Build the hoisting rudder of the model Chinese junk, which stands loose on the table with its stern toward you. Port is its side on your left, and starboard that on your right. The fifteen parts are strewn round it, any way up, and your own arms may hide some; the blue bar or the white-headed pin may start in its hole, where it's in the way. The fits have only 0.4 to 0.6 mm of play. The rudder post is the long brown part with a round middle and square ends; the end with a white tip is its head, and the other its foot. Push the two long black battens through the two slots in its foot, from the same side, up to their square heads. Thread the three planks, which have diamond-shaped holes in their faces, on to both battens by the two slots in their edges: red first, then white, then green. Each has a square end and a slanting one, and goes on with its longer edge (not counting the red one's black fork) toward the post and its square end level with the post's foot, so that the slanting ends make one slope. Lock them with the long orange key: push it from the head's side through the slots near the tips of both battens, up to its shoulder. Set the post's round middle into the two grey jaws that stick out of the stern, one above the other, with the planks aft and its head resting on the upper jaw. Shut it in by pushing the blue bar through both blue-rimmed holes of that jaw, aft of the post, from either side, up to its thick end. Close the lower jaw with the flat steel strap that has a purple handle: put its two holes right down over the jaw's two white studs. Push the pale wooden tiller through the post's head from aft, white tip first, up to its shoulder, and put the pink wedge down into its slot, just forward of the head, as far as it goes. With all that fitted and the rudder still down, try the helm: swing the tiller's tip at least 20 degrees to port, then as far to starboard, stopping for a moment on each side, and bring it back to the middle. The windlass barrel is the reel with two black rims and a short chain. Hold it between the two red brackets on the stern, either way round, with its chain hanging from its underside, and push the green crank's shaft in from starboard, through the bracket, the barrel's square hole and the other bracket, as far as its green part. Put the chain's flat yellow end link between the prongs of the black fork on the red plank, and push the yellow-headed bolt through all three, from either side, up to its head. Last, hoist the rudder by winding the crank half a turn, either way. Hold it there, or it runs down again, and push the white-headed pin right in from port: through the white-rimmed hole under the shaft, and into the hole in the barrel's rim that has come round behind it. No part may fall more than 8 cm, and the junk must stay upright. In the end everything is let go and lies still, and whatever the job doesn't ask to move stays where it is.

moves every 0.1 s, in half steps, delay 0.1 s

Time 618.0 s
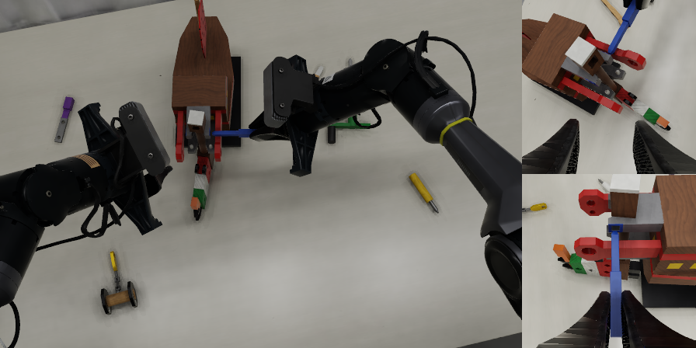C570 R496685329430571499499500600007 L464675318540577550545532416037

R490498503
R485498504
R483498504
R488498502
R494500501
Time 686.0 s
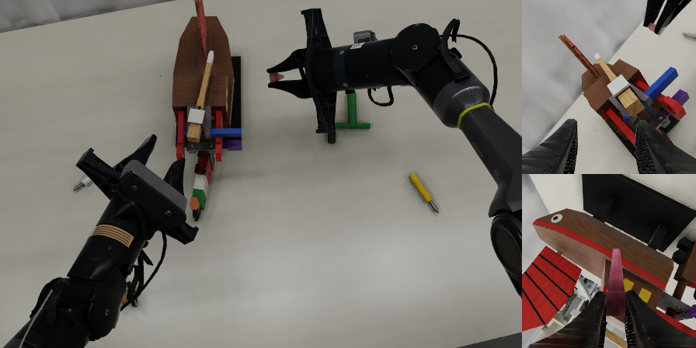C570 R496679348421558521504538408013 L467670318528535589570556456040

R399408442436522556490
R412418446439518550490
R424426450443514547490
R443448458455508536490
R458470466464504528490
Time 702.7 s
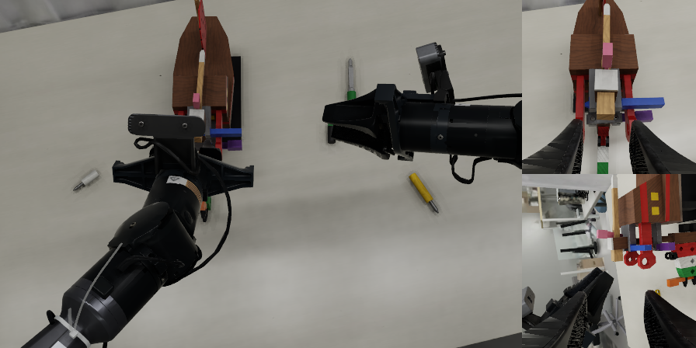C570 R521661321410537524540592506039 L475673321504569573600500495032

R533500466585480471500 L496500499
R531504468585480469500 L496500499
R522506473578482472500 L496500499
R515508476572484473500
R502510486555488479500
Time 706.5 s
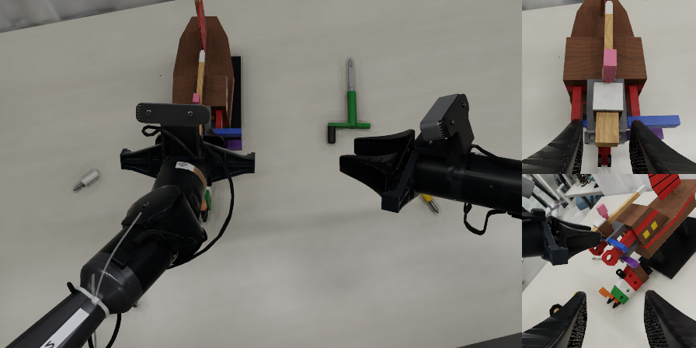C570 R525665313415539535552551569039 L475680327503569573600501496032

hold
hold
L500502500498498500474
L500502500498498500474
L500500500500500500488
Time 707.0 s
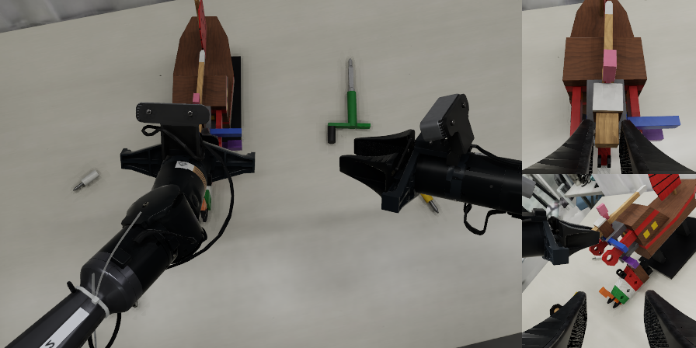C570 R525665313415539535552551569039 L475680327503569573600501496014

L500500500500500500493
L500500500500500500493
L500500500500498500493
hold
hold
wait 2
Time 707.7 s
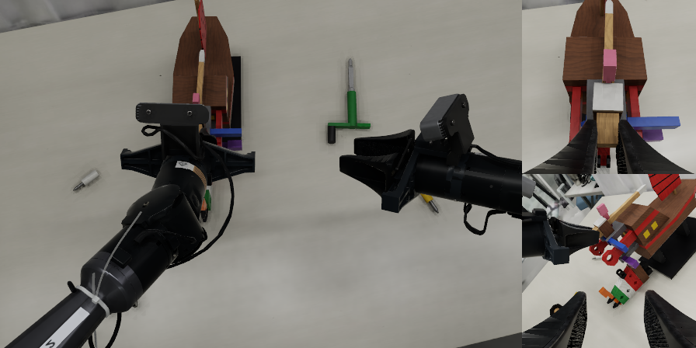C570 R525665313415539535552551569039 L475680327503569573600500496014

L500500500500486500490
L502498500500472500490
L506498503500462498490
L506498503500458498490
L504498503500458498490
L504498503500458500490
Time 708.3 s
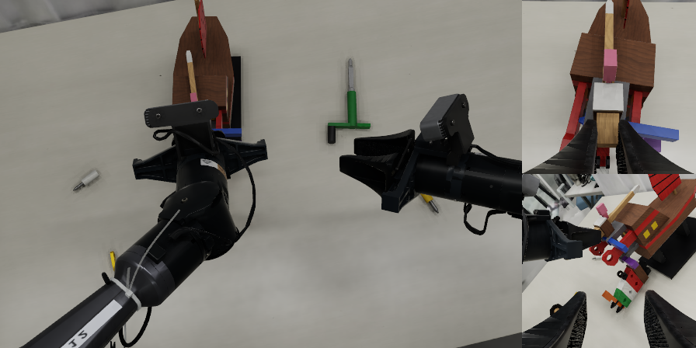C570 R525665313415539535552551569039 L476680327485569571598500521014

L504498503500460500490
L504498503502460500490
L502498502502472498490
L500498500500486498490
hold
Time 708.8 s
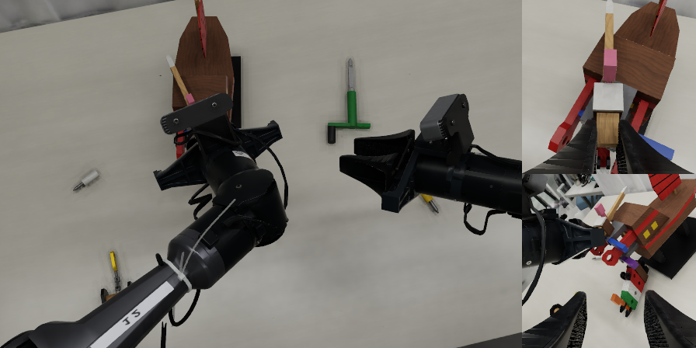C570 R525665313415539535552551569039 L477680328469568566590500543014

hold
hold
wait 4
L498498500500514500490
L496498499500530500490
L494500497500542500490
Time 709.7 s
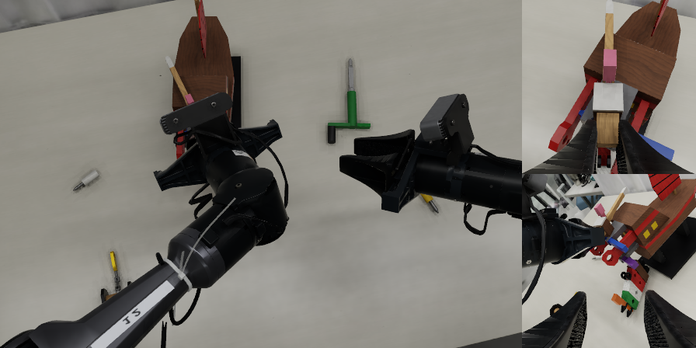C570 R525665313415539535552551569039 L476680327475569567594500535014

L494500497502546502490
L494500499502546502490
L494502499502548502490
L494500499502548502490
L494502499502548502490
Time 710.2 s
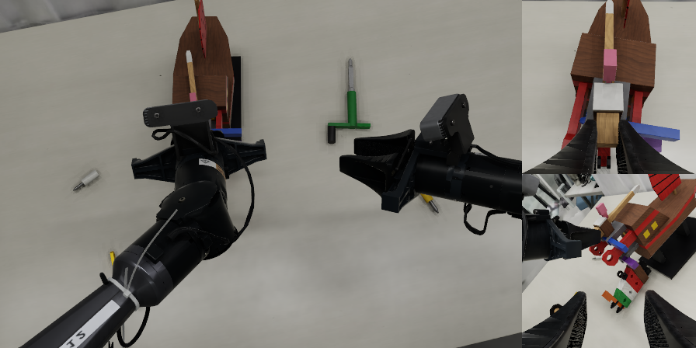C570 R525665313415539535552551569039 L475680327495569572600500508014

L494502499502548502490
L496500499502548502490
L496500501502542500490
L498500502502538500490
L498502500502532498490
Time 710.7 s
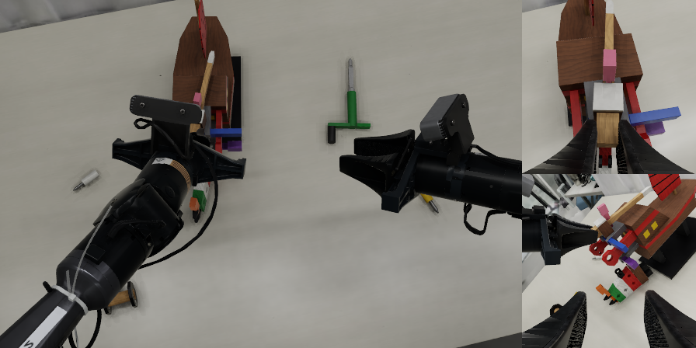C570 R525665313415539535552551569039 L474680328516570570597501478014

L498502500504530499490
L498502500504526499490
L498502500502524500490
L500502500502516498490
L502502498502508498490
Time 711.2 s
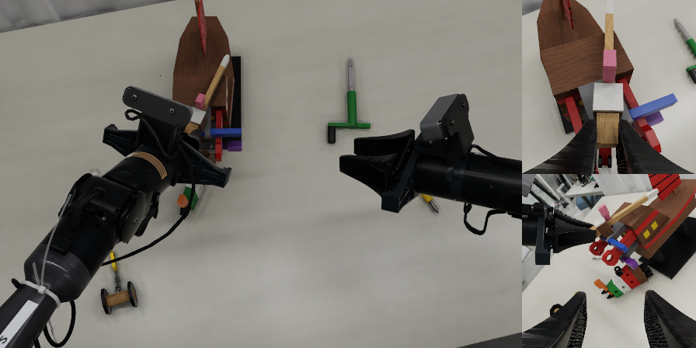C570 R525665313415539535552551569039 L473680328528569566592501460014

hold
hold
hold
hold
hold
hold
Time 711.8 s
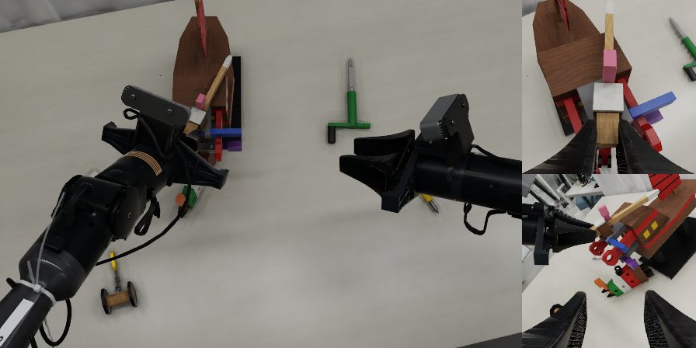C570 R525665313415539535552551569039 L473680328529569566591501459014

hold
hold
hold
L500500500500494500490
L500500500500486500490
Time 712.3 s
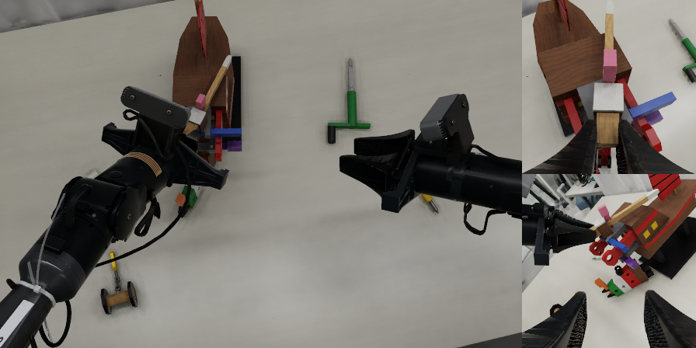C570 R525665313415539535552551569039 L473680328529569567592500460014

L502500500500480500490
L502500498500478500490
L502500500500476502490
L502500500500474502490
L502500500498468502490
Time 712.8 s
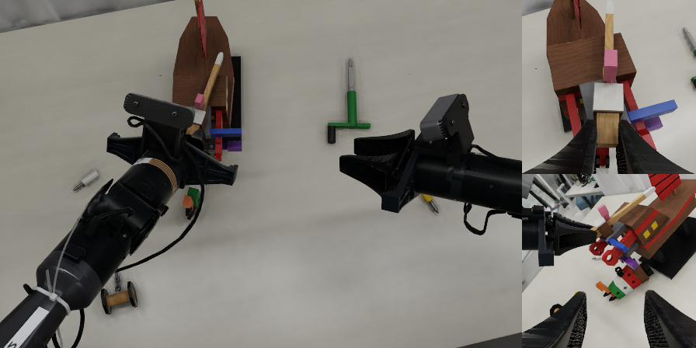C570 R525665313415539535552551569039 L474680327519568571597499475014

L502500502498462502490
L502500502500456502490
L502498502500454502490
L500498502500468502490
L497498504499482504490
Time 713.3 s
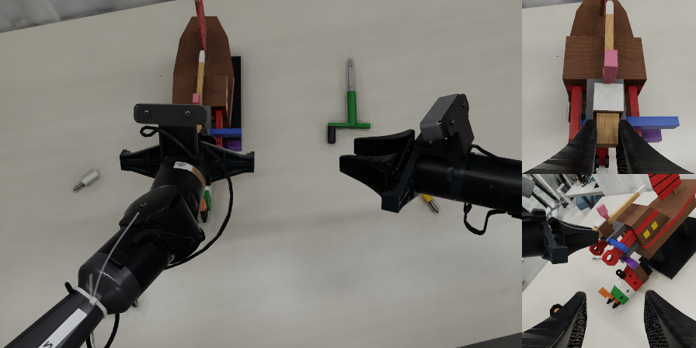C570 R525665313415539535552551569039 L475680327501569573600498501014

L496498503501494504490
L496500503501496506490
L496500503
L496498503
L496498503
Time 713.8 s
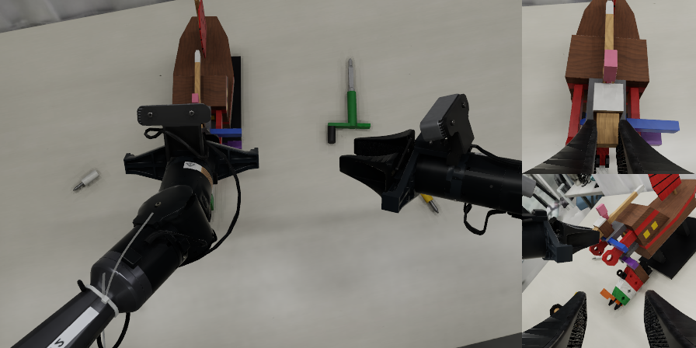C570 R525665313415539535552551569039 L475680327498569573600500503014

L496500501
L496500501
L496498501
hold
hold
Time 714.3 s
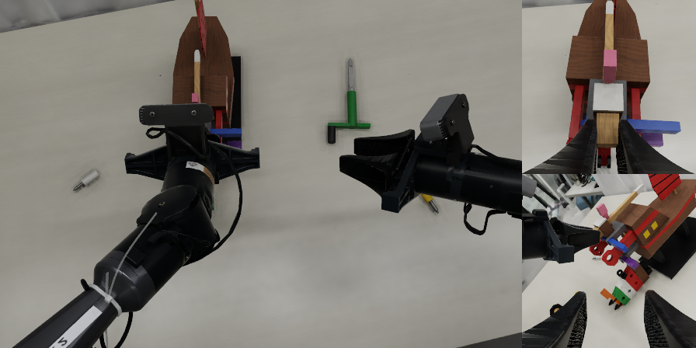C570 R525665313415539535552551569039 L475680327497568573600501503014

L500498502500500500514
L500498500500500500509
L500498500500502500505
hold
hold
hold
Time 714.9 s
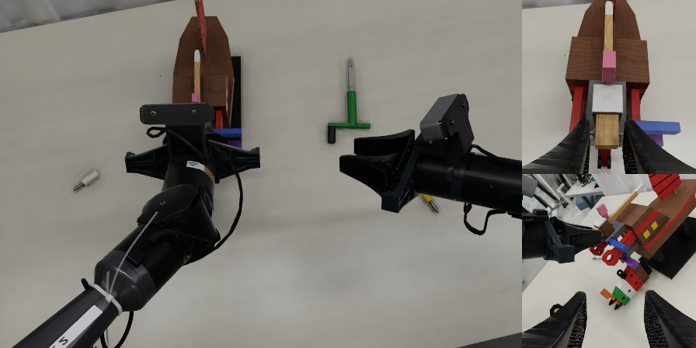C570 R525665313415539535552551569039 L475680328497568573600501503023

hold
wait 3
L501492490
L502486484
L502476466
L503470450498500502500
